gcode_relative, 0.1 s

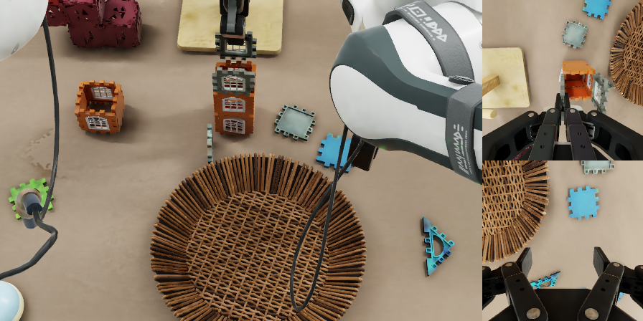R 463 -142 121, 0 0 -100, 91 -42 0, 72. L 598 33 155, -1 1 -100, -100 4 1, 6. Camera -7 2 867, 50 2 -86, 4 -100 0

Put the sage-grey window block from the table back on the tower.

T1 G91 G1 X0.0 Y0.0 Z0.0 A0.0 B0.0 C0.0 S72.2
T2 G91 G1 X-0.3 Y0.0 Z0.1 A0.0 B0.0 C0.0 S0.5
